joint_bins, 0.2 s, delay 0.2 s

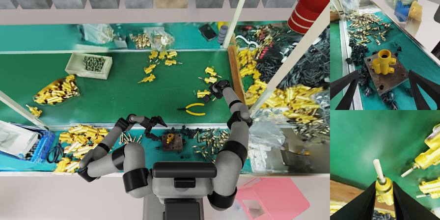R joints -56 21 -54 -41 -51 -18 -60, 592 -277 61, 17 -26 -95, 80 60 -2, 27. L joints -1 59 -20 -117 20 -11 -83, 309 79 106, -36 -84 -41, -92 39 0, 84. Camera -114 44 1196, 46 2 -89, 2 -100 -1

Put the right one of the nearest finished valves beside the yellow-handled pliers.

125 129 117 112 129 129 129 0 125 130 124 129 129 126 131 238
